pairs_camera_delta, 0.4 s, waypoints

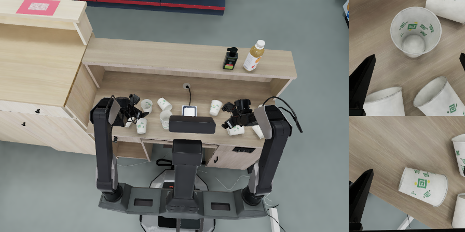R 319 20 1151, -13 1 99, 81 -58 11, 106. L -202 -47 1203, 44 -26 86, 82 51 -26, 100. Camera 1158, 1 -46 -89

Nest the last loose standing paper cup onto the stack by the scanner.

L: position x=+21 y=-14 z=+39 rotation rx=-0.3 ry=-0.1 rz=+0.0 grip=+1
